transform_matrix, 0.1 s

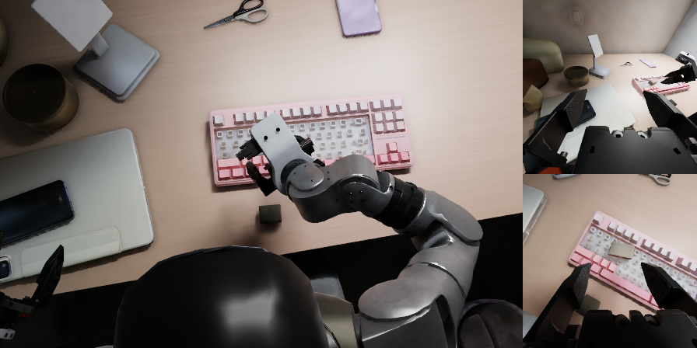R 263 -65 89, 59 24 -77, 41 -91 4, 70. L 164 273 198, 88 -40 -25, -39 -92 11, 82. Camera 86 -22 735, 22 -4 -98, -17 -99 0
right matrix: 0.694 0.411 0.591 0.263 0.339 -0.911 0.236 -0.065 0.635 0.037 -0.772 0.089; gripper: 0.070
left matrix: 0.270 -0.388 0.881 0.164 0.000 -0.915 -0.403 0.273 0.963 0.108 -0.247 0.198; gripper: 0.082

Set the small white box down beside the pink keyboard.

right matrix: 0.735 0.225 0.640 0.287 0.188 -0.974 0.127 -0.070 0.652 0.027 -0.758 0.090; gripper: 0.071
left matrix: 0.270 -0.388 0.881 0.163 0.000 -0.915 -0.403 0.273 0.963 0.108 -0.247 0.198
